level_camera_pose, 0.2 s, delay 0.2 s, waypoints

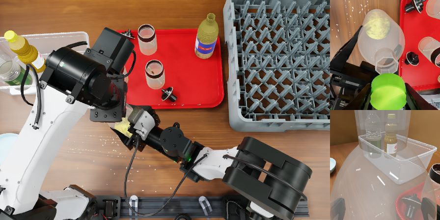R -130 736 217, -85 11 52, 52 -1 85, 75. L -122 623 215, 7 99 12, 2 -12 99, 31. Camera 889, -2 95 31, 100 2 0
R468684304415511552552499585075 L470656304507599512502488599031

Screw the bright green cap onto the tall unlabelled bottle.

R468684304415511552552499585035 L468659304504600509501491600000
